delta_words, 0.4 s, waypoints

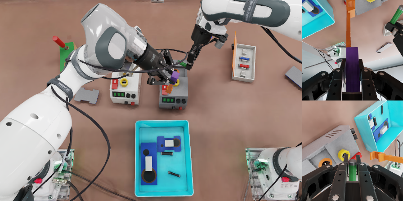R 149 818 432, -27 79 -55, -39 -61 -69, 16. L 67 697 320, 66 72 -19, 40 -13 91, 24. Camera 1054, -1 95 32, 100 1 0

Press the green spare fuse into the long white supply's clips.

R left 13 down 5 near 7 tipnear 2 cw 1 tipleft 2 close 16 L right 9 up 9 away 39 tipaway 6 cw 5 tipright 2 close 24
